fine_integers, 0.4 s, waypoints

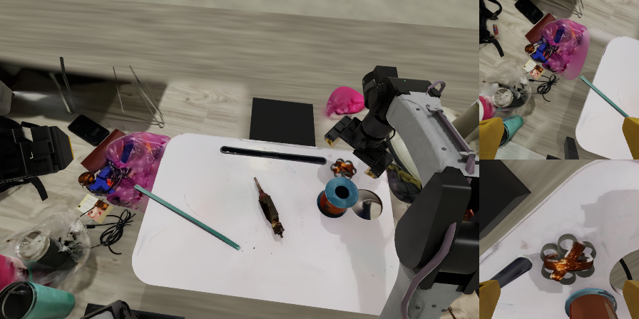R 434 -218 68, 2 1 -100, -62 -78 -2, 93. L 239 356 312, 44 15 -89, 33 -94 1, 94. Camera 90 15 696, 43 5 -90, 12 -99 0
43376,-21818,6761,-29537,10272,-313,9297,23949,35633,31196,-29419,-5004,-7194,9400

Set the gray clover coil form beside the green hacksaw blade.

42393,-21716,1421,-29745,10087,235,9400,23967,35642,31175,-29420,-5001,-7194,9400
